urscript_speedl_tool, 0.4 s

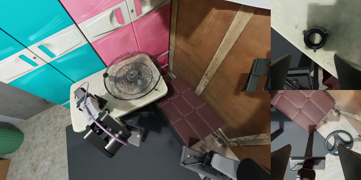R 348 414 173, 17 88 44, 93 0 -36, 87. L -383 652 224, -36 92 16, 45 2 89, 80. Camera 730, -19 86 47, 98 22 0

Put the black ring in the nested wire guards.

speedl(in_tool([0.000, 0.000, 0.000, 0.00, 0.00, 0.00]), a=5) # right
rq_move(0) # right
speedl(in_tool([-0.010, 0.002, 0.029, 0.00, 0.00, 0.00]), a=5) # left
rq_move(19) # left
